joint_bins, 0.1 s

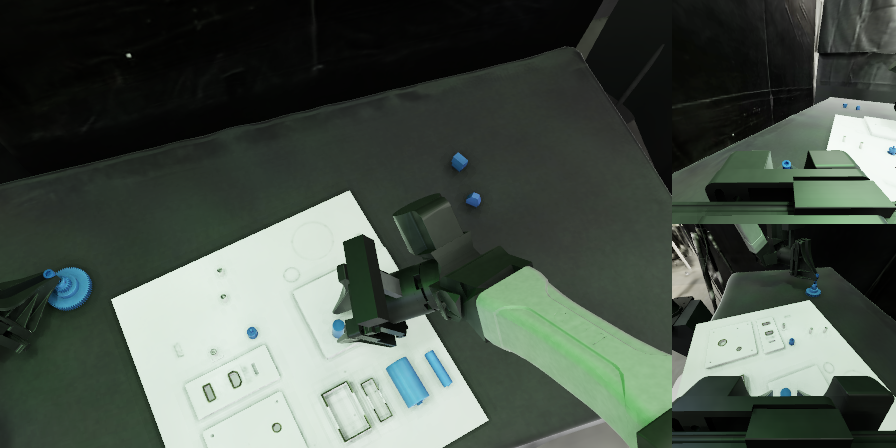R joints 11 99 60 -21 -50 -55, 340 -70 57, 15 82 -56, 98 -18 0, 36. L joints 22 134 72 62 72 1, 521 287 60, 65 -76 0, -76 -65 -1, 10. Camera 166 9 772, 40 -15 -90, -32 -95 1

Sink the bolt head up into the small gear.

128 128 128 128 128 128 125 128 129 128 129 128 128 20
